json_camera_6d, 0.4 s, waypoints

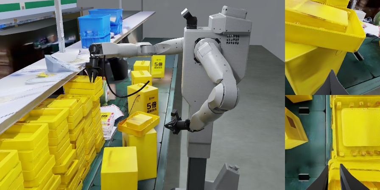R -336 -95 1929, -6 99 -10, -99 -5 13, 16. L 150 195 1809, -80 11 59, 49 -46 74, 0. Base. Camera 1153, 0 -94 -34
{"right": {"position": [-0.336, -0.095, 1.929], "rotation": [-0.125, -0.106, -0.986, -0.990, -0.050, 0.131], "gripper": 0.016}, "left": {"position": [0.150, 0.195, 1.809], "rotation": [-0.352, -0.883, -0.310, 0.489, -0.456, 0.744], "gripper": 0.000}, "base": [0.000, 0.000, 0.000]}

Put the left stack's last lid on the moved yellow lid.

{"right": {"position": [-0.341, -0.076, 1.900], "rotation": [-0.108, -0.101, -0.989, -0.993, -0.039, 0.112], "gripper": 0.018}, "left": {"position": [0.150, 0.195, 1.809], "rotation": [-0.350, -0.884, -0.311, 0.488, -0.455, 0.745], "gripper": 0.000}, "base": [0.000, 0.000, 0.000]}
